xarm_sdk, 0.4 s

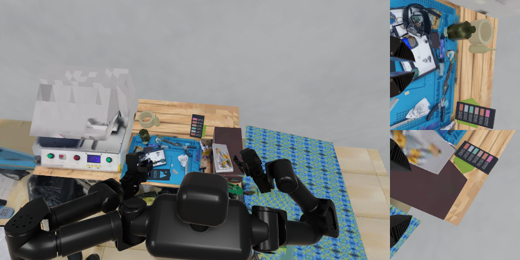R 372 -201 210, 78 20 -60, 45 -84 31, 61. L 301 270 161, 75 -14 -65, -8 -99 12, 15. Camera -111 25 1190, 52 2 -85, 8 -100 3
right.set_servo_cartesian([372.0, -201.0, 210.5, 152.9, -47.9, 48.8])
right.set_gripper_position(549)
left.set_servo_cartesian([300.9, 269.6, 161.4, 169.7, -48.9, 3.2])
left.set_gripper_position(131)

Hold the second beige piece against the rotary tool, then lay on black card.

right.set_servo_cartesian([326.1, -192.3, 207.4, 151.5, -33.4, 56.4])
right.set_gripper_position(539)
left.set_servo_cartesian([331.1, 241.8, 147.2, 171.7, -37.8, 5.4])
left.set_gripper_position(124)
